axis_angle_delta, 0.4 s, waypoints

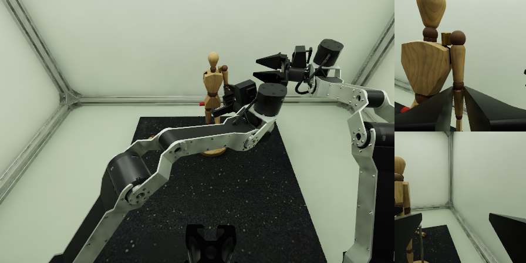R 562 -166 275, 27 96 0, 96 -27 0, 87. L 467 -59 259, 93 36 -4, 36 -92 15, 13. Camera -44 9 591, 70 4 -71, 3 -100 -3

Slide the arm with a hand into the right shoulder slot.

right position: 0.0 0.0 0.0; rotation: 0.36 0.93 -0.10 0.1; gripper: 8.7
left position: 0.0 0.0 -0.7; rotation: 0.59 0.39 -0.71 0.6; gripper: 0.0
